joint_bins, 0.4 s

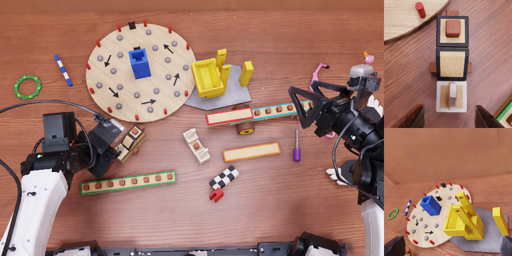R joints -17 57 50 -17 -50 9, 319 -217 318, 79 55 -27, 40 -80 -45, 69. L joints 5 73 39 -35 22 42, 269 210 99, 37 -35 -86, -66 -75 1, 37. Camera 48 24 895, 32 -2 -95, -3 -100 1

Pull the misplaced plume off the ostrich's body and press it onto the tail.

128 128 128 128 128 128 197 123 135 120 146 125 123 100
